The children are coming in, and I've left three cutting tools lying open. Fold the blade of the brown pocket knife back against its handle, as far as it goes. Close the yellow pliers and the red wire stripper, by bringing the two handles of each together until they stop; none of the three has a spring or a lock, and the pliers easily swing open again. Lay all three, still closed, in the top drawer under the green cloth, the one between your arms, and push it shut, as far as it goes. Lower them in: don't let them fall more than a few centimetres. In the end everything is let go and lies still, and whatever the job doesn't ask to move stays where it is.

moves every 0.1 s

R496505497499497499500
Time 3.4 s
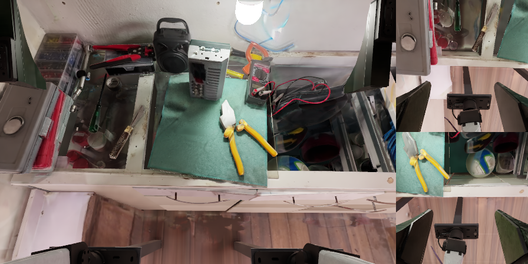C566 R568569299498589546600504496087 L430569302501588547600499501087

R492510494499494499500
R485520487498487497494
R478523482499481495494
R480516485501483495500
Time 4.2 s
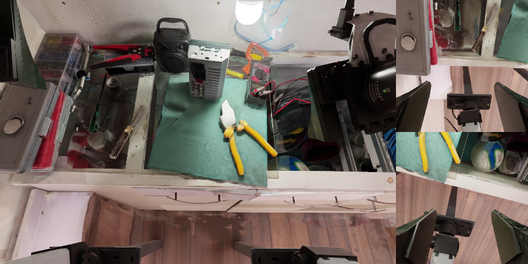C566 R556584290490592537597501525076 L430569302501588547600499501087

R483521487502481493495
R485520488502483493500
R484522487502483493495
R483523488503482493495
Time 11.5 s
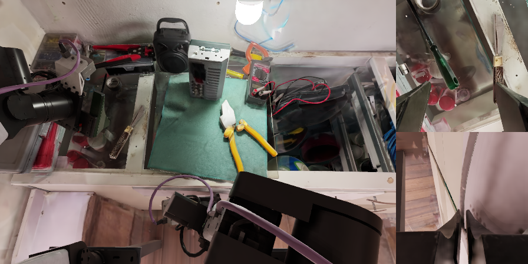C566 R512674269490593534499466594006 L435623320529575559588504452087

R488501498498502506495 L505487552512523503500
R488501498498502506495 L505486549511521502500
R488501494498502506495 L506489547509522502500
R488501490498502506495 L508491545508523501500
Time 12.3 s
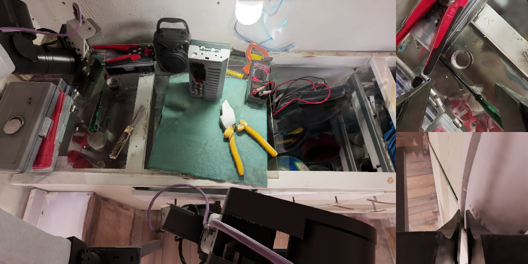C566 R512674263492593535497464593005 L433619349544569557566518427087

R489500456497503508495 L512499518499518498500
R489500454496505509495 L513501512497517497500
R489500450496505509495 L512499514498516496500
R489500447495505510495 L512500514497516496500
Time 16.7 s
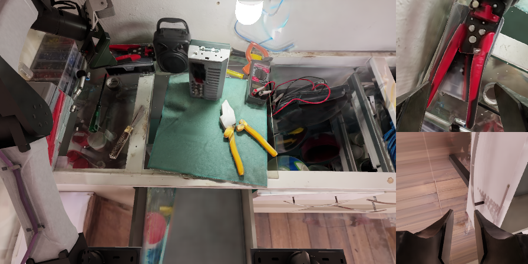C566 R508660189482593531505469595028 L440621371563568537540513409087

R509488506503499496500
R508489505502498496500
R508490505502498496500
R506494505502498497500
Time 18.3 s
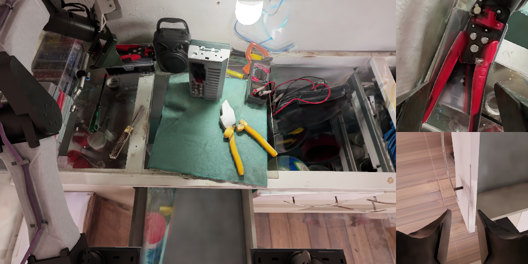C566 R512647198481594528513474596035 L443625373563569535539511409087

R512492536501508501506 L509498502497497499500
R512493540501508502506 L508500504497497499500
R515490549501510502500 L509503505497497499500
R512492538501507502500 L508503504497497499500
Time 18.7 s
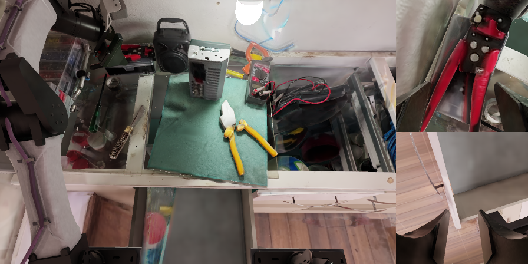C566 R514642209480594526523478595040 L446626375564569534540509409087

R511493537502507502506 L509503502496498499500
R513495541502507502506 L508501504497498499500
R516493550502509502500 L508501504497498499500
R513496538503506502500 L506501500496498499500
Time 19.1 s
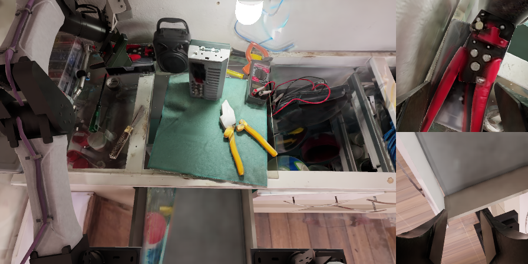C566 R516638220478594526533482593046 L448628376564569533540507409087

R513496536503505501506 L505500500497498499500
R514498539503506501506 L505499501
R515497543502508501500 L505499502
R515495543502507502500 L504498502
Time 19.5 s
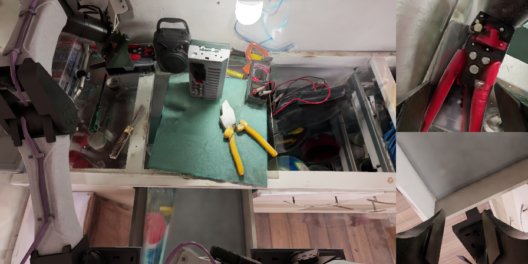C566 R518634231476593528543484589051 L449629376564569532540505409087

R515496542501506501500 L504499502
R513500532501503500500 L503499501
R513500531500503500508 L503498501
R512500531499502501508 L503499501
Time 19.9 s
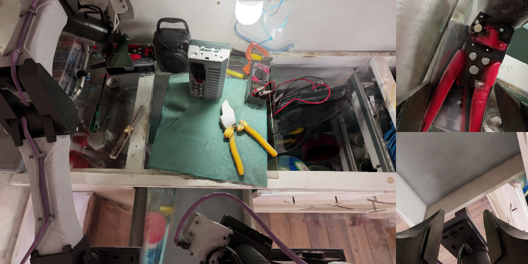C566 R521631243475592531552486584056 L449629376564569532540505409087

R512498538499505502508 L503499500
R511498538499504503500 L503499500
R508497538499503504506
R505495539499502505500
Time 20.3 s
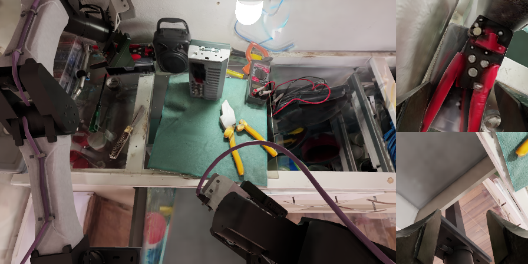C566 R529629255479592532563488577064 L450629376564569532541504409087

R496495529501499507500
R490490534503499509505
R487486541504500511505
R489486543505503511500
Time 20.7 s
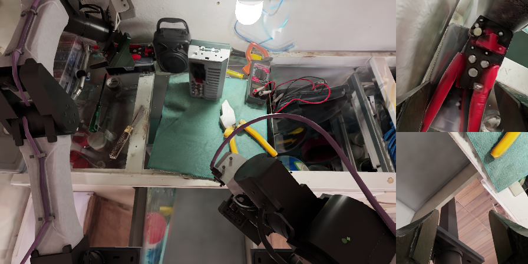C566 R532627263479592532568491573070 L450629376564569532542504409087

R489486547505504511506
R490487549506504512506
R492484556506506512500
R493483560508507512506
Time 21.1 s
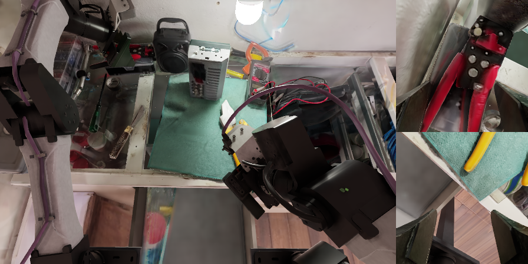C566 R534625274477592532575496566076 L450629376564569532542504409087

R493484560509506512506
R495485561509507512500
R494488550509505510500
R492492549509504509505
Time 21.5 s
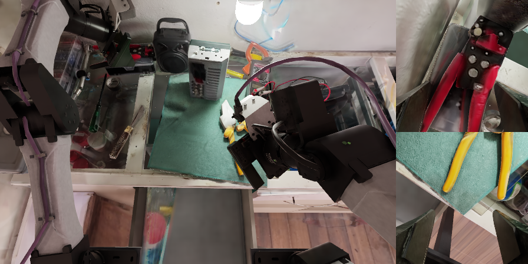C566 R535623287474590535581500559082 L450629376564569532542504409087

R491496547509504509505
R493498548508505508500
R494497546509505508500
R493495540509504507500
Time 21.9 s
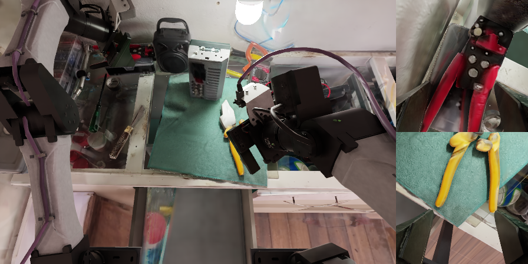C566 R535624295473589537583502556085 L450629376564569532542504409087

R492497535509503507500
R491500531508503506500
R491502528507502505500
R491502527507503505500
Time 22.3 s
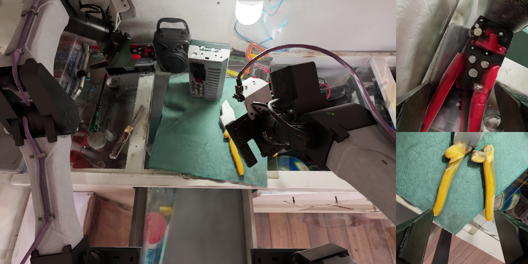C566 R534626298472588538583502555085 L450629376564569533542504409087

R491502526507503505500
R491502526507503505500
R492502525507503505500
R493501522506502504500
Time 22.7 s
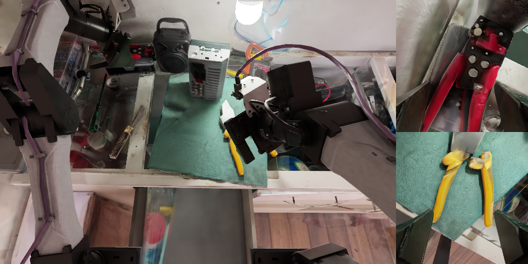C566 R534627300472588539584503555085 L450629376564569533542504409087

R493499520506502504500
R494499518506502504500
R494498518506502504500
R495498518506502504500
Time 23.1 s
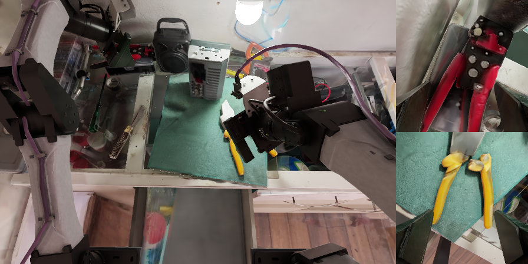C566 R534627301472587540584502554085 L450629376564569533542504409087

R495498517506502504500
R495498516505502504500
R495498513505501503500
R497498509503501502500
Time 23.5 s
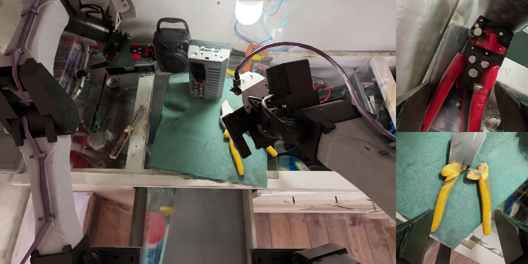C566 R532627304470585543584503554085 L450629376564569533542504409087

R499498506
R500499502
hold
hold
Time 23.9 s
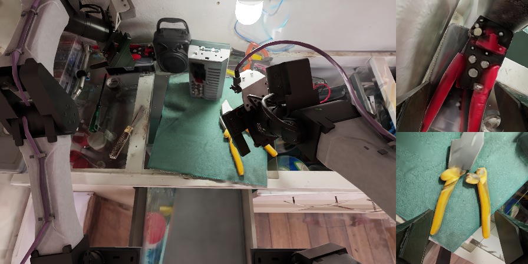C566 R532627305469584544585503553085 L450629376564570533542504409087

hold
L500498500
L500496500
L499496500
L499496500
L499496500
L500496500
L500496500
L499496500
L499496500
L500496501
L500496501
L501497502
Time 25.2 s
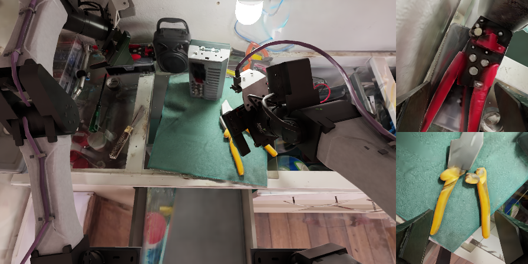C566 R532627305470584544585503553085 L449627376563570533542505409087

L501503501
L502504500
L501504501
L502504501
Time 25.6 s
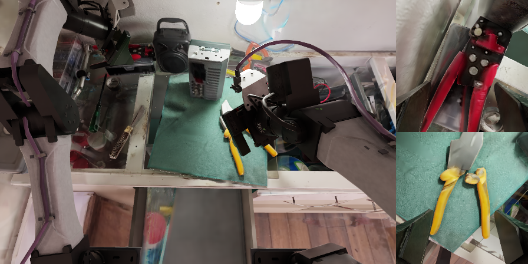C566 R532627305470584544585503553085 L449627376563570533542505409087

L502504501500500498460
L502501500500501498460
L501500502501500499460
L500499501501500500460
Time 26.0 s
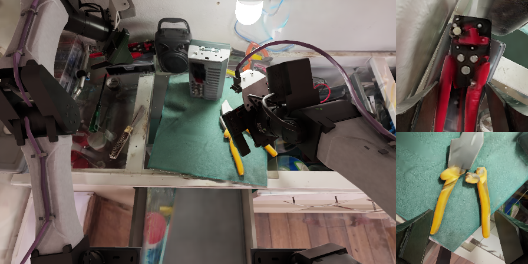C566 R532627305470585544585503553085 L450628375564570532542503409064

L501499501501500500460
L500500501501500500460
L499497498
L498494495
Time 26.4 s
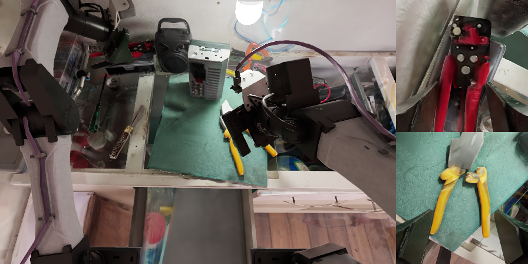C566 R532627305470585544585503553085 L450628376565569532542504409064

L497484488498500500490
L496474482496500499490
L496470480495500499490
L496466479495500499490
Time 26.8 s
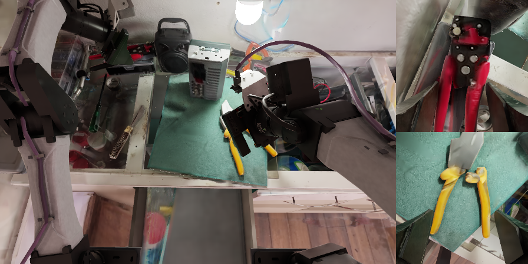C566 R532627305470585544585503553085 L451626372565570529542499409064

L496470488
L496480492
L496488494
L496491496
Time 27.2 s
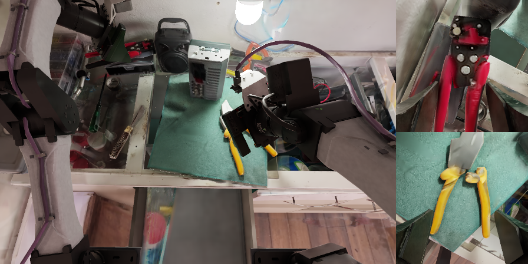C566 R532627305470585544585503553085 L451623370565571527542496409064

L496489498
L496485500504501499490
L496485501504501499490
L497486501504501499490
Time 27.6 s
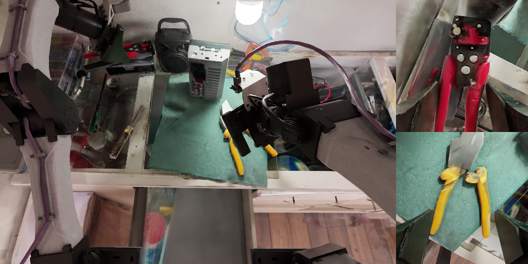C566 R532627305470585544585503553085 L449621370565571528542497409064

L500488501503501499490
L503496500
L504499499
L503501500
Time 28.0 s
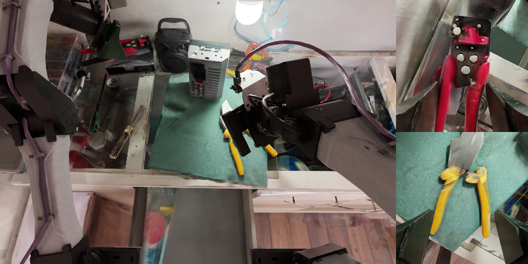C566 R532627305470585544585503553085 L449618370565570529541499409064

L503502501
L502504501
L502505500
L501504500
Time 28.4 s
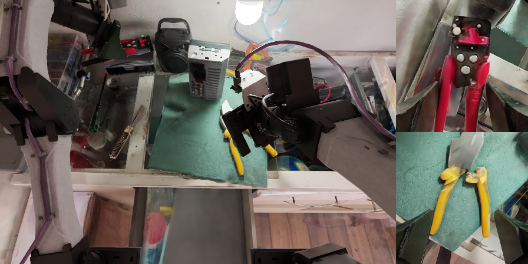C566 R532627305470585544585503553085 L449619370566570529541498409064

L501502500
hold
hold
hold
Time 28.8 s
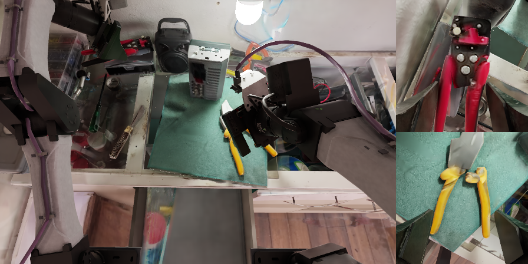C566 R532627305470585544585503553085 L449619370566570529541498409064

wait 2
L499500497
L498499494
L496499488
L494497482
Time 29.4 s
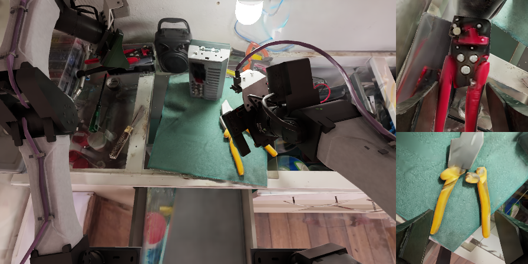C566 R532627305470585544585503553085 L450626365567571521540488409063

L491479484508500501490
L487468489513499503490
L488473484513500503490
L490478477512501503490
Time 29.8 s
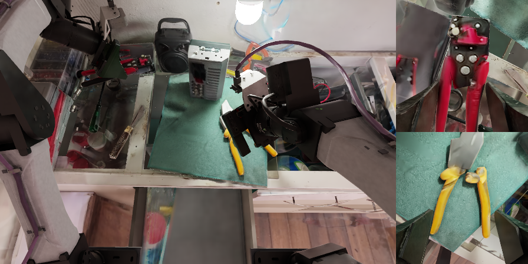C566 R532627305470585544585503553085 L449625356568571520540488409063

L495481471511503504490
L499481468511504504490
L499481478511503504490
L501483477511503504490
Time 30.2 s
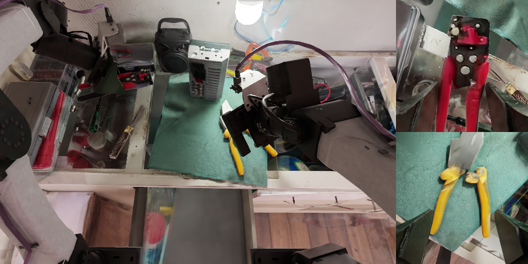C566 R532627305470585544585503553085 L450624344568571519537489408063

L503487475510504504490
L505489471509504504490
L508489468508504504490
L511490466508504504490
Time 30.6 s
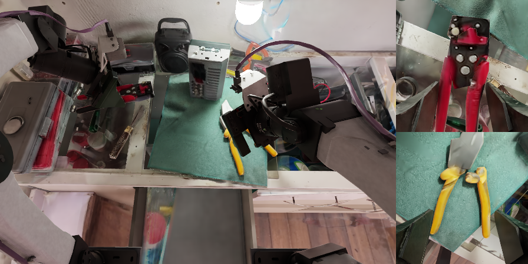C566 R532627305470585544585503553085 L452625333568571518534491406063

L513491464508505505490
L510491476507504505490
L510494477507504505490
L511497473506503505490
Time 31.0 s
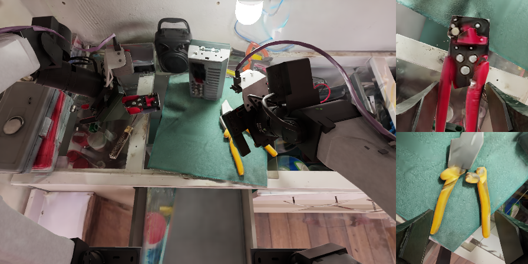C566 R532627305470585544585503553085 L457624324568571516530493405063

L514500464505503505490
L511497471505503505490
L512496474506502504490
L513499474506502505490
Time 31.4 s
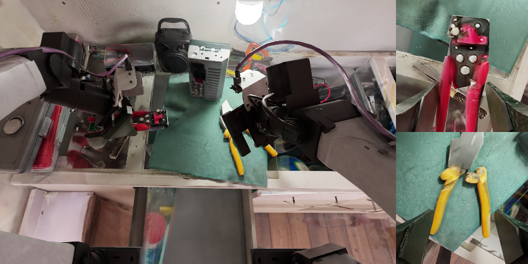C566 R532627305470585544585503553085 L463624313568572513524495403063

L517502466504502505490
L513500474503500504490
L513501475503500504490
L514503475504499504490
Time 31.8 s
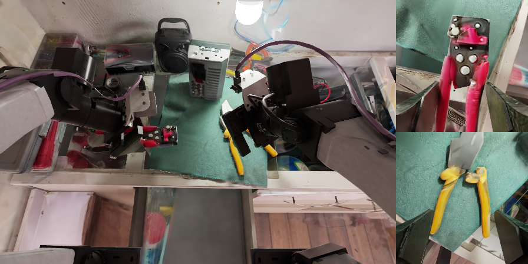C566 R532627305470585544585503553085 L470625302568573509519495402063

L518505469504500505490
L514503476503499504490
L514503479504498504490
L515505479504498504490
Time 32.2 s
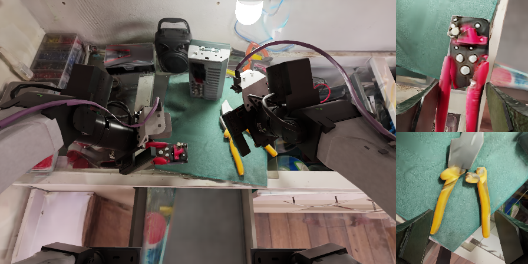C566 R532627305470585544585503553085 L477626292566575506515494401063

L519507473504498504490
L515505480504498503490
L515505483504497503490
L517507484505496503490
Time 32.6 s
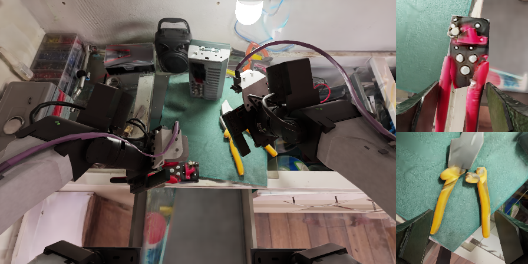C566 R532627305470585544585503553085 L484628282565576501510493401063

L521509479506497503490
L516506485505496502490
L516506489506495502490
L519507490507495501490
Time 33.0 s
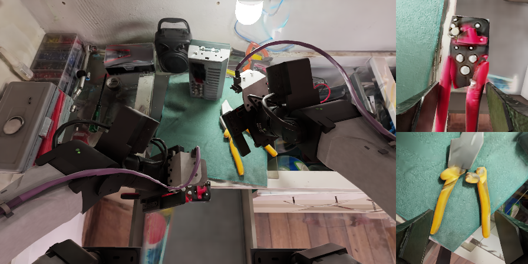C566 R532627305470585544585503553085 L491631272563578497505492400063

L524509484508496501490
L518505492507495500490
L519506496507493499490
L522508497508493499490
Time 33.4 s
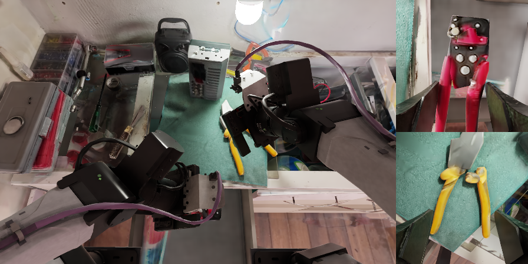C566 R532627305470585544585503553085 L497634263560580494501492400063

L528512489509494499490
L521509495507494498490
L520515500507491497490
L521521501507490497490
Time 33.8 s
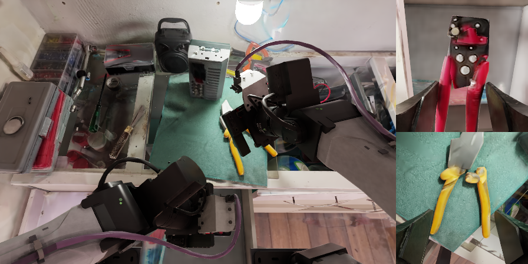C566 R532627305470585544585503553085 L503638255558581493498492400063

L523525497508492497490
L521530498508492496490
L520532507509490494490
L518524513509490492490
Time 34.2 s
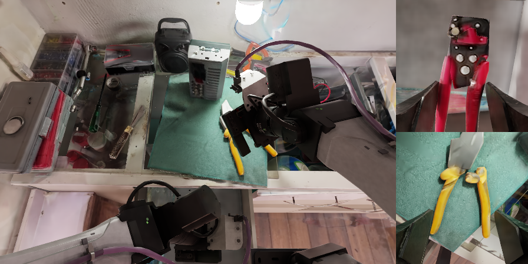C566 R532627305470585544585503553085 L505651248554584491498491400063

L519523510509491491490
L523522506510492489490
L522517505509493490490
L518517498509492491490
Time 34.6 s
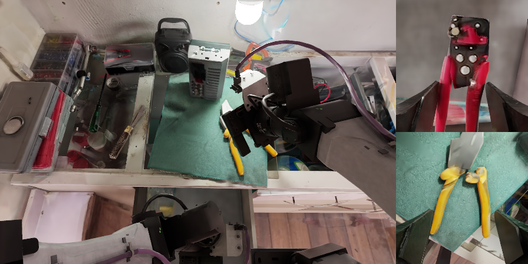C566 R532627305470585544585503553085 L506660245553584492498492400063

L519513493509492489490
L519512492509492489490
L515513487507492490490
L516512487507490490490
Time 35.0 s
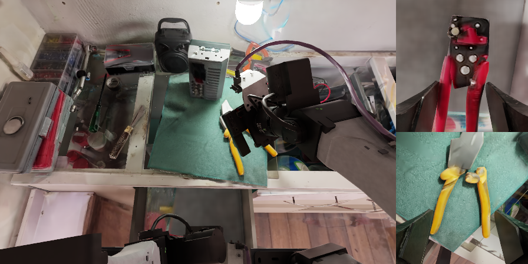C566 R532627305470585544585503553085 L507668236552585492495493400063

L517509488507490489490
L516514490507490489490
L516518496506489488490
L516520504506488488490
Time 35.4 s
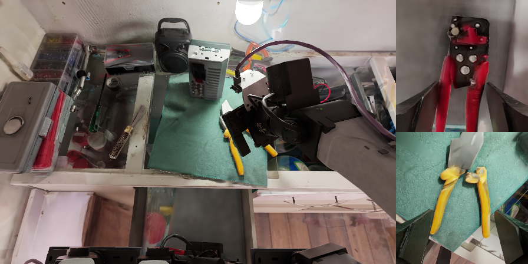C566 R532627305470585544585503553085 L506678227550586492494494400063

L518516509506489487490
L523506513506490485490
L523502514506490486490
L520497514506491488490
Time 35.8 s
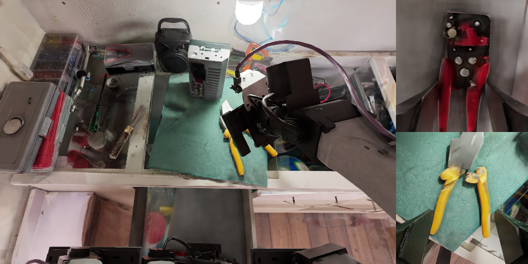C566 R532627305470585544585503553085 L508684227554584494496495400062

L515495513505492490490
L511495512505492492490
L508495512505492493490
L506495512505492494514
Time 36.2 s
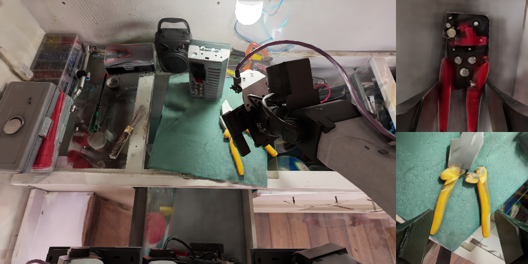C566 R532627305470585544585503553085 L510684227557582494497495400062

L504495512505493495514
L504495512505493495513
L502495512505493496500
L500496512505494497500
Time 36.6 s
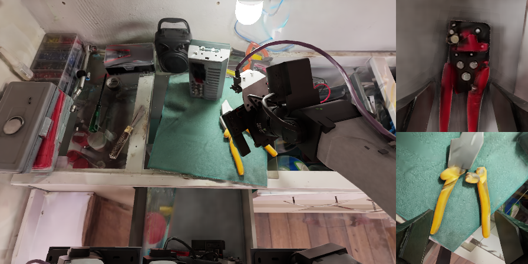C566 R532627305470585544585503553085 L512683228560580496499496400075

L499497510504495498500
L498498508504496499500
L497496506503498500500
L498492504
